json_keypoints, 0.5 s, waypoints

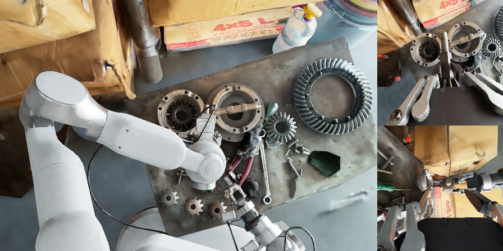R 254 20 188, 62 78 -7, 11 1 99, 87. L 357 88 196, 34 7 -94, 20 -98 0, 25. Camera 178 85 1399, 15 4 -99, 27 -96 0
{"right": {"points": [179.8, -73.8, 196.2, 248.4, 19.7, 134.4, 259.8, 20.4, 240.8]}, "left": {"points": [316.2, 79.5, 308.2, 361.6, 66.0, 195.7, 352.5, 109.8, 195.7]}}

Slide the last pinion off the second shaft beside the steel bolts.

{"right": {"points": [213.0, -45.0, 193.8, 286.7, 49.9, 140.1, 286.6, 49.5, 248.2]}, "left": {"points": [315.7, 79.6, 308.3, 358.7, 78.1, 195.8, 354.6, 97.7, 195.8]}}
